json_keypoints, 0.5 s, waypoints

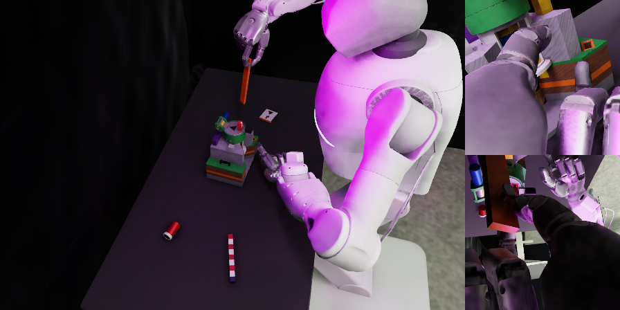R 404 -136 326, 4 24 -97, -68 -71 -20, 6, tips -43 -86 195, -42 -97 193, -28 -77 98, -6 -78 91, 12 -85 82. L 331 8 104, 55 -78 30, -14 -44 -89, 38, tips -50 73 197, -48 120 197, -26 79 99, -6 81 93, 13 87 83. Camera 227 890 994, 16 -67 -72, -97 -22 0
{"right": {"points": [399.5, -164.5, 442.4, 412.6, -126.7, 328.6, 395.0, -145.1, 323.4], "thumb": [-43.1, -86.4, 195.0], "index": [-41.8, -96.6, 193.0], "middle": [-28.0, -77.1, 98.0], "ring": [-6.4, -77.6, 91.5], "little": [12.4, -84.7, 81.7]}, "left": {"points": [264.5, 101.8, 67.8, 326.7, -4.3, 78.3, 334.8, 21.3, 129.5], "thumb": [-49.9, 73.3, 197.3], "index": [-48.0, 120.0, 197.2], "middle": [-26.3, 79.3, 99.1], "ring": [-6.1, 81.5, 93.5], "little": [12.8, 86.6, 83.1]}}

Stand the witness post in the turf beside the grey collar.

{"right": {"points": [391.4, -80.9, 371.3, 377.1, -52.1, 255.2, 362.6, -65.8, 255.3], "thumb": [-43.5, -85.7, 195.5], "index": [-41.8, -96.7, 193.1]}, "left": {"points": [264.6, 101.7, 67.9, 326.5, -5.0, 77.5, 334.9, 21.6, 130.6], "thumb": [-49.7, 73.8, 197.2], "index": [-47.8, 119.2, 197.0]}}
